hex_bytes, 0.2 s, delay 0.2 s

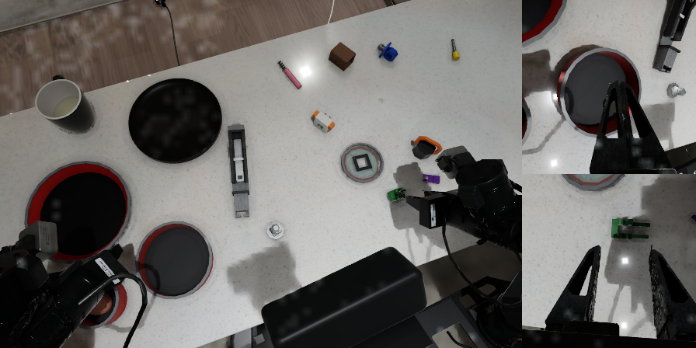R 294 639 167, -28 85 45, 95 18 25, 36. L -220 556 64, 16 75 64, 83 -46 33, 0. Camera 718, 0 95 32, 100 0 0

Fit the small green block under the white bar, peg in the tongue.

7F780584E800800800A7A800800800800800800FFF
